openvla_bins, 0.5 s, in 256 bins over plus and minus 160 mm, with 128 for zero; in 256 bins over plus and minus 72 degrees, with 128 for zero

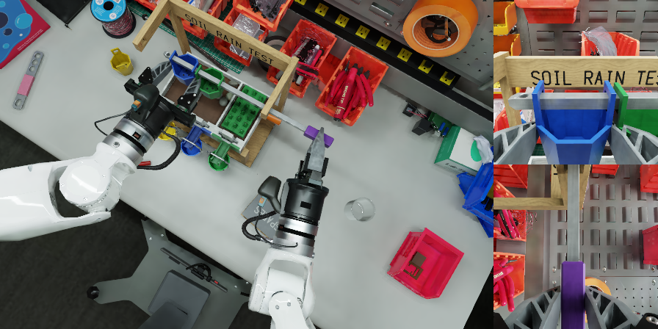R 139 -48 650, 26 -95 17, 1 -17 -98, 18. L -121 -187 705, 51 -79 35, 86 51 -8, 49. Camera 921, 0 -18 -98

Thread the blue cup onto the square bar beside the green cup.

128 128 128 128 128 128 0 128 128 128 128 128 128 111
